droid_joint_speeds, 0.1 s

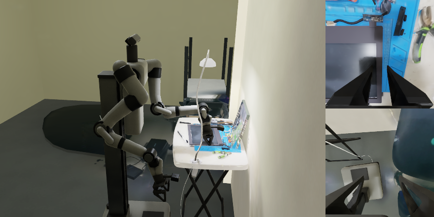R joints 54 20 13 -127 11 51 -2, 232 -267 -90, 35 -5 -94, -13 -99 0, 89. L joints 8 -11 -2 -102 -13 85 0, 491 136 27, 21 0 -98, 3 -100 0, 35. Torso joints 665. Base. Camera 304 -1558 876, -6 94 -34, 100 7 0

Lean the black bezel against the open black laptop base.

[0.00, 0.00, 0.00, 0.00, 0.00, 0.00, 0.00, 0.01, 0.00, 0.00, 0.00, 0.02, 0.00, -0.02, 0.00, 0.61, 0.000, 0.000, 0.000, 0.00]
